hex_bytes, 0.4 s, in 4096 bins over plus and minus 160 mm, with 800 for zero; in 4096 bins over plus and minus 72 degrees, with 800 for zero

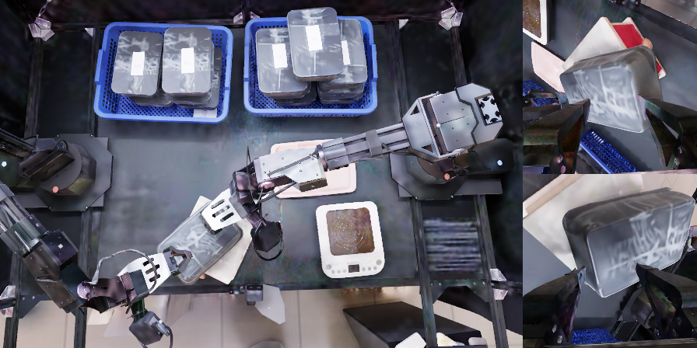R -86 787 58, -42 85 -31, -68 -53 -51, 55. L -165 763 -29, 51 84 18, -76 54 -37, 54. Camera 952, 1 98 20, 100 -1 0

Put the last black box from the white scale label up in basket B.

7F97FD7F87FD7F37FD19A7FF7FA8037FE8047FF1D2
